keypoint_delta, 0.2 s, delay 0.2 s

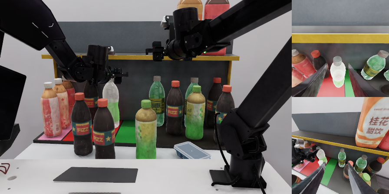R 67 74 793, -23 21 95, 97 0 24, 54. L -143 168 915, 8 19 98, 100 1 -8, 54. Camera 404, 0 27 96, 100 0 0

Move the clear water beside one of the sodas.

R500500500495500499504500501 L500498501502499500493500499
